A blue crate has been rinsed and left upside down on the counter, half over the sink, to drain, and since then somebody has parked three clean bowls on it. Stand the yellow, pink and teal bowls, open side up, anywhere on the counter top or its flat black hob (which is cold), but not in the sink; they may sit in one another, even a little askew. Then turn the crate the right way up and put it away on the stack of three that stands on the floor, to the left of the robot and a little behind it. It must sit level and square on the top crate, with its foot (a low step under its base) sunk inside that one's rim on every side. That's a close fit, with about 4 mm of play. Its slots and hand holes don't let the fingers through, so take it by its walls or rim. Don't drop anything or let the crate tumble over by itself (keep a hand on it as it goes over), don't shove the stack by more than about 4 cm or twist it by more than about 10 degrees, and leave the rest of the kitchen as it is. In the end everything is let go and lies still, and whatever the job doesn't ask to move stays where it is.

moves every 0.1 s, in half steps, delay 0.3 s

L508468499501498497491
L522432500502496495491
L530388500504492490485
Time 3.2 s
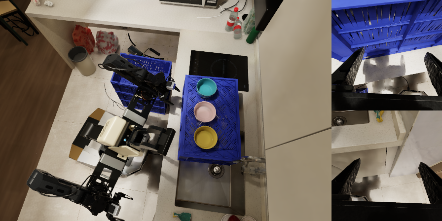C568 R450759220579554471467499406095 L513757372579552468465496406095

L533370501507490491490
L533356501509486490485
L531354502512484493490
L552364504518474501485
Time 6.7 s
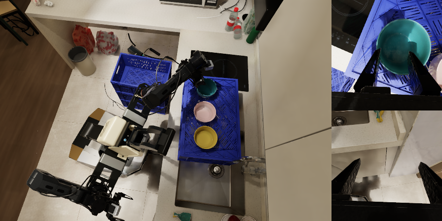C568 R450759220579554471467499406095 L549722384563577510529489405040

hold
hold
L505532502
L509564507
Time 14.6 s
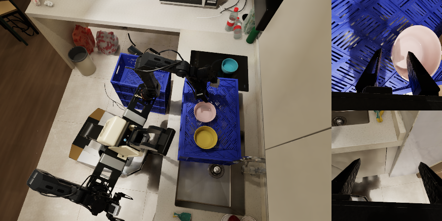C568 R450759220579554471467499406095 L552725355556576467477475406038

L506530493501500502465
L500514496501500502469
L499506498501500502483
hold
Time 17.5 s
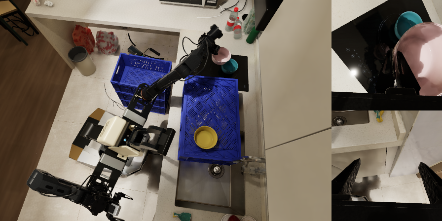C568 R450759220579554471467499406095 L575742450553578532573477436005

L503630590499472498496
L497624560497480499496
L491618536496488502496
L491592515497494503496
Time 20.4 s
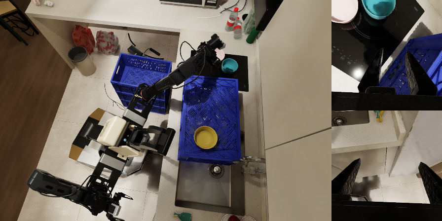C568 R450759220579554471467499406095 L575739419560579509544477413034

L477480345501550497500
L474486344501552497500
L474486344499554498500
L474484344497556499500
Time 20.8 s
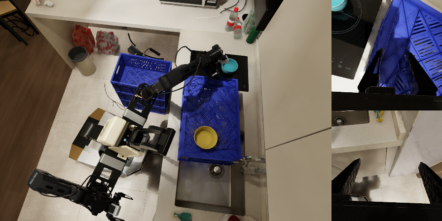C568 R450759220579554471467499406095 L572734395561579492518477404034

L479482346496558500500
L484480346496558500500
L482480347496556500500
L477484347494554502500
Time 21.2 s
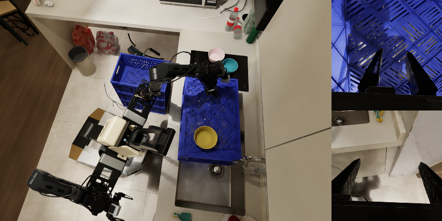C568 R450759220579554471467499406095 L567733363553579470481477405034

L470484361496548502505
L467482373496544500505
L464484398496534500500
L469486420497526499500
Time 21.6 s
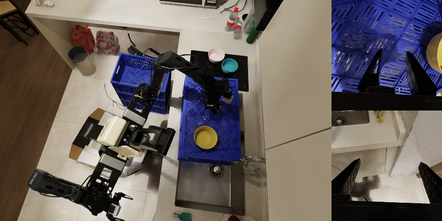C568 R450759220579554471467499406095 L564728335541578453449477417035

L480492456497516499500
L492498482498506501500
hold
hold
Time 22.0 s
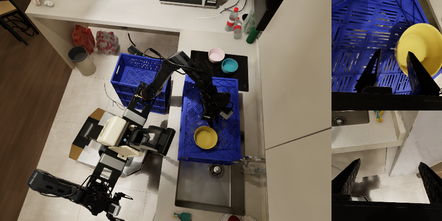C568 R450759220579554471467499406095 L558725318531577444433476430038

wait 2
L498528486
L497558473
L494566476503502501491
L496556484503502501491
L501528493502500499465
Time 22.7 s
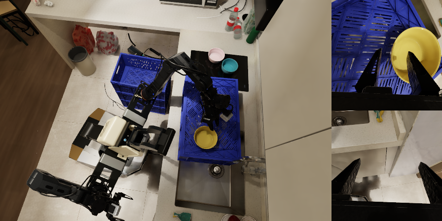C568 R450759220579554471467499406095 L558726315532575442432475431038

L500512500503500501469
L500502500500500500484
hold
hold
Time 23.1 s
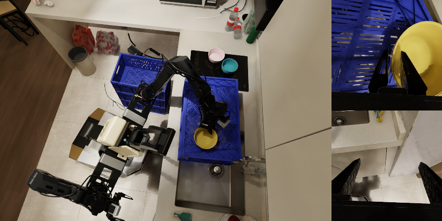C568 R450759220579554471467499406095 L557735312530576443432476431010

hold
L504476505
L506454510500498500496
L523454555500482500496
L541466598500468500496
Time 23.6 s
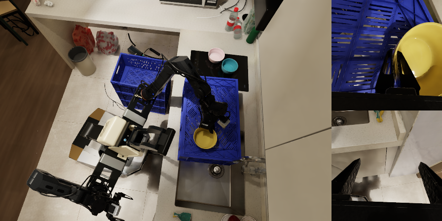C568 R450759220579554471467499406095 L557735312531576443432476431004

L538480638502456499496
L529486653502450499496
L517492655504448498496
L514494654505448496496
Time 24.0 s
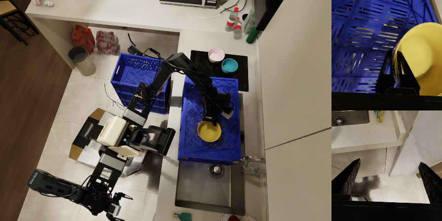C568 R450759220579554471467499406095 L562730324536577448442475423004

L508498648506452498496
L506500645508452499496
L504498646506450500496
L501498647504448498496
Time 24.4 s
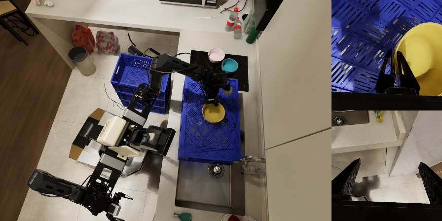C568 R450759220579554471467499406095 L566730352549578462470474408004

L497494655503446497496
L494496658501446497496
L490498662499444498496
L487500661500446500496
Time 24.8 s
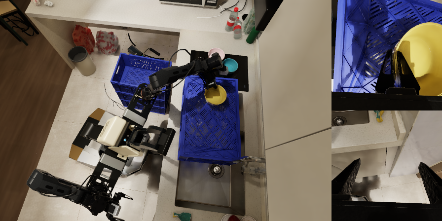C568 R450759220579554471467499406095 L567729378560578481499477403004

L483512661499450503496
L481522657496454502496
L478538656496456502496
L475548653496456502496
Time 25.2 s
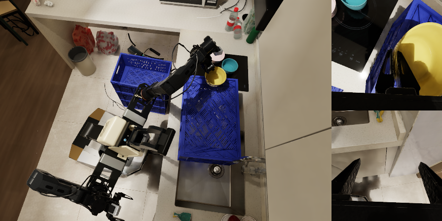C568 R450759220579554471467499406095 L565728407564577503532477408004

L468564648495458504496
L466572642495460504496
L463584635494460502496
L461592629496462502496
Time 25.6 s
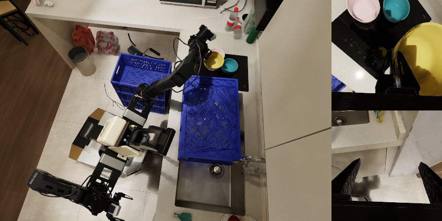C568 R450759220579554471467499406095 L562733436561577521557477421004

L455602621496462502496
L450610614496462502496
L446618600496464502496
L446626590497466499496
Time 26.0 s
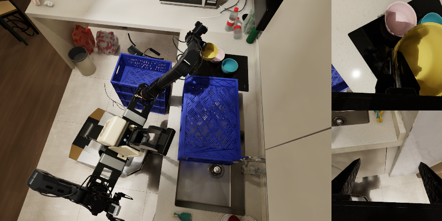C568 R450759220579554471467499406095 L557747461553577536575477438004

L458622556496478500496
L469618530494486502496
L482594510496492502496
L491572499
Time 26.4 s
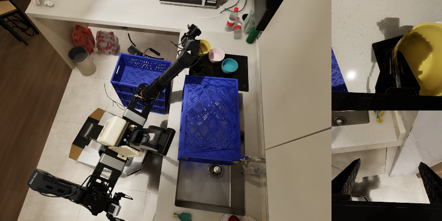C568 R450759220579554471467499406095 L549763479546575548586476455004

L494542496
L496522500
L498508501498500501526
L497506499498500501526
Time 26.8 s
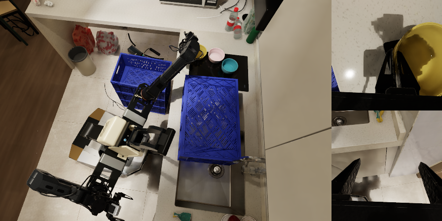C568 R450759220579554471467499406095 L546781482543576549589476461004

L497506499498500501519
hold
hold
hold
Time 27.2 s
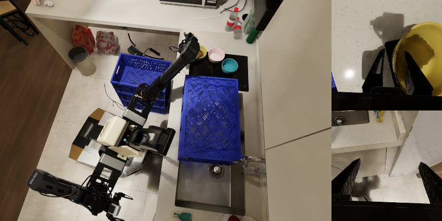C568 R450759220579554471467499406095 L546783482543576549589475461027

hold
R524478505506494500492 L497470499
R550458512513486499492 L496438500
R576444510515482500487 L499410487496502502500
R586446510518480501491 L506400472490506502500
R593456511518478501488 L516434439475512502471
